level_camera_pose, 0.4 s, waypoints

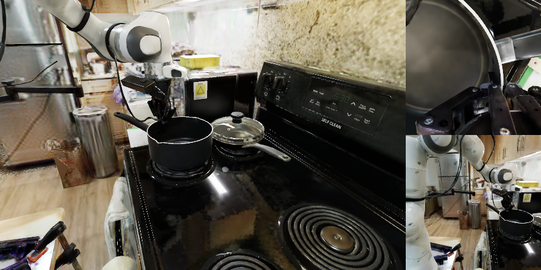R -139 316 713, -1 100 -2, -71 1 70, 4. Camera 477, 0 44 90, 100 0 0
R465579428499600498429501570004

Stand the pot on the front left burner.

R464583429500600500428500570000
